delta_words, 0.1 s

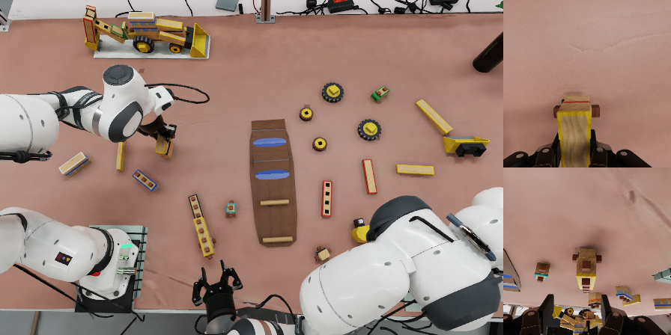R -138 938 -2, -27 60 75, -94 2 -34, 56. L -329 938 418, -1 100 -1, 99 1 -13, 32. Camera 1057, -2 95 31, 100 3 0

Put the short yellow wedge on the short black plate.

R tipaway 0 close 1 L left 8 down 21 away 24 tipnear 1 cw 1 close 32
